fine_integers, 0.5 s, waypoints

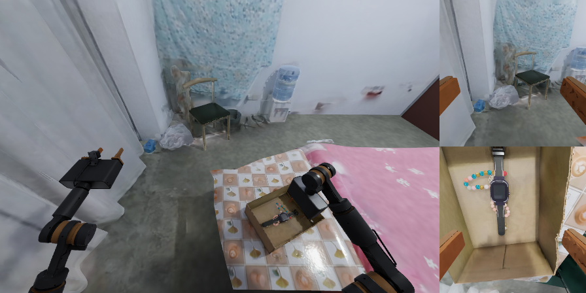R 523 -349 202, -1 0 -100, -94 -33 1, 72. L 629 420 462, 100 -1 1, -1 -100 0, 72. Base. Camera 228 -1 875, 72 0 -69, 0 -100 0
52257,-34921,20245,25552,-18126,-97,7200,62931,42002,46245,22043,-59,22311,7200,0,0,0

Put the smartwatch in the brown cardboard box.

done
